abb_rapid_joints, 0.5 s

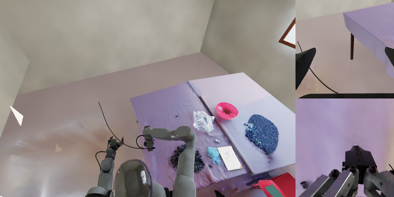R joints 28 72 -94 80 -18 31 -51, 472 -59 39, -1 0 -100, -14 99 0, 2. L joints 76 -80 -32 -115 -5 24 6, 539 230 172, 95 -11 -29, -12 -99 -2, 98. Camera -84 -57 1348, 68 0 -73, -3 -100 -2
T_ROB_R: MoveAbsJ [27.9,71.7,-94.2,80.3,-18.0,31.0,-50.5], vmax, fine, tool0;
T_ROB_R: g_MoveTo 1.8;
T_ROB_L: MoveAbsJ [75.8,-80.4,-31.6,-114.7,-5.4,24.2,6.1], vmax, fine, tool0;
T_ROB_L: g_MoveTo 98.4;

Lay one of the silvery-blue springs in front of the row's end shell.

T_ROB_R: MoveAbsJ [25.1,78.1,-95.4,66.6,-33.7,46.6,-36.5], vmax, fine, tool0;
T_ROB_R: g_MoveTo 0.0;
